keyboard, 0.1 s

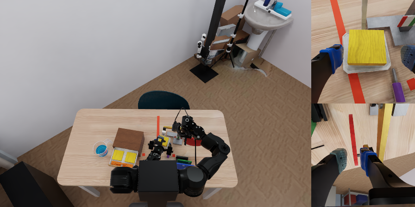R 184 1048 495, 22 97 10, 20 -14 97, 21. L 37 1196 510, 27 56 78, 95 -2 -32, 82. Camera 1279, -1 82 57, 100 1 0

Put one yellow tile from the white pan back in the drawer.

L> d1 x1
